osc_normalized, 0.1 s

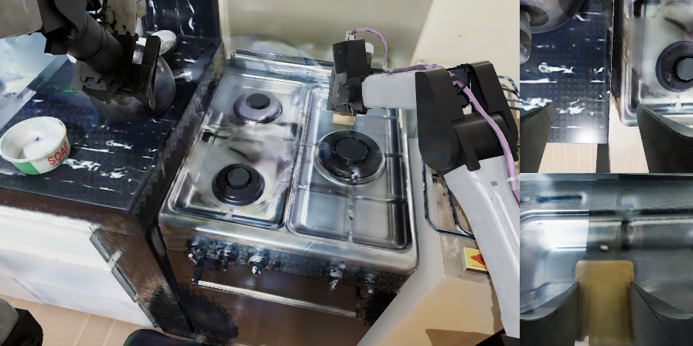R 648 -179 -53, 80 -15 -58, -18 -98 1, 43. L 414 252 149, 55 -9 -83, -17 -99 -1, 79. Camera -80 8 548, 64 3 -77, 3 -100 -1

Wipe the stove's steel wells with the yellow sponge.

[0.003, 0.074, 0.004, 0.015, -0.001, 0.011, 0.29, 0.000, 0.000, 0.000, 0.000, 0.000, 0.000, -0.82]
